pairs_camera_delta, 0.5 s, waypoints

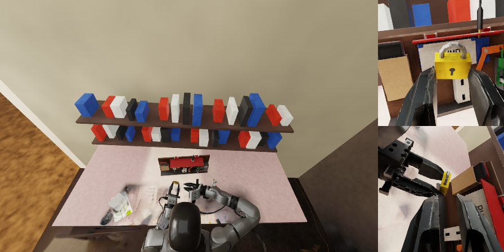R -22 352 834, -89 -1 46, 0 -100 -2, 17. L -82 358 888, 20 -89 41, 98 22 0, 30. Camera 1021, 3 -70 -72

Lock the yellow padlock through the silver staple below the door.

R: position x=-8 y=-3 z=-3 rotation rx=-9.7 ry=-0.1 rz=+3.4 grip=+1 | L: position x=+1 y=-1 z=-5 rotation rx=-0.8 ry=-1.6 rz=-7.9 grip=-12
